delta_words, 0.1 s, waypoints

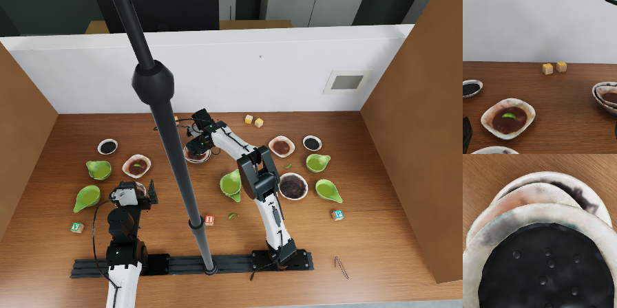R -119 880 626, -34 87 36, 76 3 65, 89. L -319 804 406, -6 8 99, 100 -2 7, 101. Camera 995, 2 83 56, 100 -2 0

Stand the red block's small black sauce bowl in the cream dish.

R left 15 down 7 away 19 tipaway 2 cw 6 close 13 L right 0
